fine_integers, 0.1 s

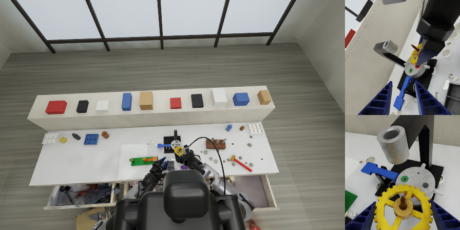R 397 -46 106, 72 49 -49, 46 -87 -18, 76. L 317 50 179, 75 -59 -30, -59 -40 -70, 34. Camera 31 19 1317, 49 -2 -87, -5 -100 0
39656,-4578,10592,-23748,-4640,-12989,7570,31684,4970,17927,-18054,16593,-18013,3438

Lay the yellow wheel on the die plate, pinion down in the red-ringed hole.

39727,-4831,9795,-23560,-5954,-14471,3538,31686,4961,17932,-18054,16600,-17997,3444
